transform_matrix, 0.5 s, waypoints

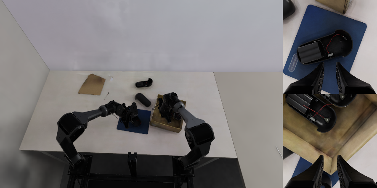R 286 -183 119, 8 5 -100, -94 -32 -9, 23. L 264 28 84, 11 -32 -94, -98 -22 -5, 20. Camera -166 -36 1053, 54 -1 -84, 2 -100 2
right matrix: 0.325 -0.942 0.077 0.286 -0.945 -0.322 0.055 -0.183 -0.027 -0.091 -0.995 0.119; gripper: 0.023
left matrix: 0.189 -0.975 0.115 0.264 -0.923 -0.217 -0.319 0.028 0.336 -0.045 -0.941 0.084; gripper: 0.020

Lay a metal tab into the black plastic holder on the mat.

right matrix: 0.325 -0.943 0.077 0.286 -0.945 -0.321 0.055 -0.183 -0.027 -0.091 -0.996 0.119; gripper: 0.024
left matrix: 0.063 -0.998 0.022 0.369 -0.997 -0.064 -0.044 0.222 0.045 -0.020 -0.999 0.053; gripper: 0.019
